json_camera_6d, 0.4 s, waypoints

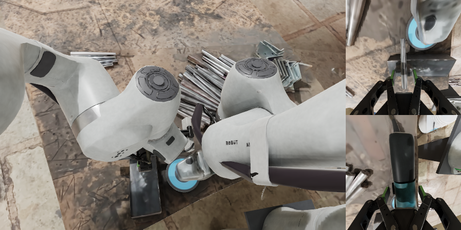R 135 126 682, -1 60 80, 35 75 -56, 87. L -87 105 664, -18 45 88, 13 89 -43, 57. Camera 703, 8 -44 -90
{"right": {"position": [0.135, 0.126, 0.682], "rotation": [0.935, -0.277, 0.222, 0.355, 0.747, -0.562], "gripper": 0.087}, "left": {"position": [-0.087, 0.105, 0.664], "rotation": [0.975, -0.034, 0.220, 0.128, 0.894, -0.429], "gripper": 0.057}}

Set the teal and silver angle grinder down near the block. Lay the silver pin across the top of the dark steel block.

{"right": {"position": [0.135, 0.102, 0.648], "rotation": [0.934, -0.279, 0.225, 0.358, 0.751, -0.555], "gripper": 0.088}, "left": {"position": [-0.085, 0.088, 0.627], "rotation": [0.980, -0.050, 0.191, 0.129, 0.895, -0.427], "gripper": 0.057}}
